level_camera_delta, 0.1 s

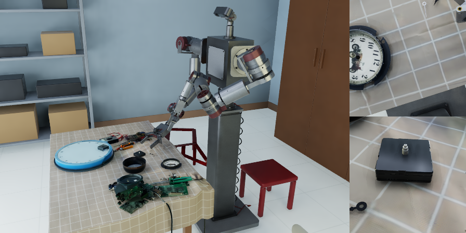R -189 867 1836, -66 39 -64, -70 -1 72, 83. L -39 716 1758, -41 91 -2, -4 0 100, 82. Camera 916, 0 34 94, 100 0 0

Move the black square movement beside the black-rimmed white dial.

R499505499500500500500 L500500500
